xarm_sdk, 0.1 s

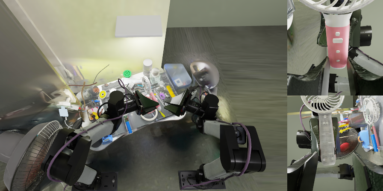R 324 -99 162, 47 88 -7, -9 -3 -100, 56. L 311 -37 177, 39 -91 -16, 7 -15 99, 27. Camera -11 14 860, 48 0 -88, -2 -100 -1
right.set_servo_cartesian([323.9, -99.1, 161.9, -93.8, 3.7, -28.6])
right.set_gripper_position(545)
left.set_servo_cartesian([311.3, -37.3, 177.3, 99.3, 0.3, 23.5])
left.set_gripper_position(266)

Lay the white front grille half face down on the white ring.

right.set_servo_cartesian([327.5, -92.2, 194.1, -88.0, 0.0, -25.4])
right.set_gripper_position(551)
left.set_servo_cartesian([307.7, -46.7, 197.3, 92.3, -1.8, 20.6])
left.set_gripper_position(0)
